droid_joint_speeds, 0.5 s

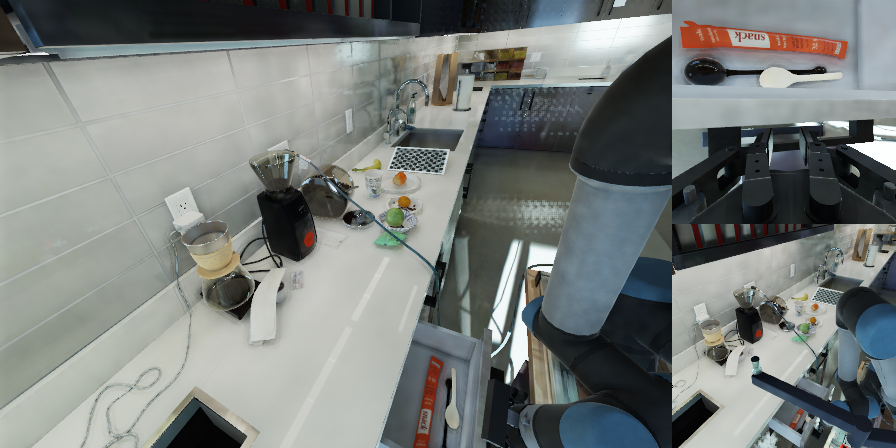R joints -139 -58 158 -187 -113 39, 159 188 -77, 23 -33 -92, 0 -94 34, 28. Camera 288 525 591, 44 -72 -54, -88 -47 -8

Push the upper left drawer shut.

[-0.07, 0.11, -0.04, -0.20, -0.07, -0.12, 0.68]
